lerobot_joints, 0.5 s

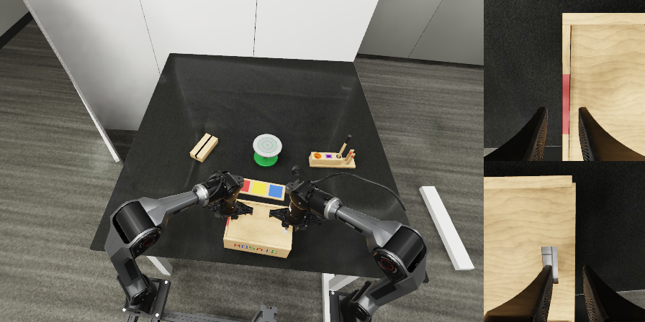R joints 47 93 -63 -4 64 51, 223 -131 113, 0 -1 -100, -11 -99 1, 26. L joints -43 101 -71 4 62 -43, 243 86 120, 5 1 -100, -10 -99 -1, 24. Camera -137 33 999, 57 2 -82, 6 -100 2
{"right_j1.pos": 46.9, "right_j2.pos": 92.8, "right_j3.pos": -63.5, "right_j4.pos": -4.0, "right_j5.pos": 64.2, "right_j6.pos": 51.4, "right_grip.pos": 24, "left_j1.pos": -42.8, "left_j2.pos": 101.5, "left_j3.pos": -71.4, "left_j4.pos": 4.5, "left_j5.pos": 62.2, "left_j6.pos": -43.3, "left_grip.pos": 23}

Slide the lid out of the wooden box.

{"right_j1.pos": 46.7, "right_j2.pos": 93.9, "right_j3.pos": -60.9, "right_j4.pos": -4.0, "right_j5.pos": 60.7, "right_j6.pos": 51.4, "right_grip.pos": 23, "left_j1.pos": -42.1, "left_j2.pos": 102.3, "left_j3.pos": -68.7, "left_j4.pos": 3.6, "left_j5.pos": 57.9, "left_j6.pos": -42.3, "left_grip.pos": 22}
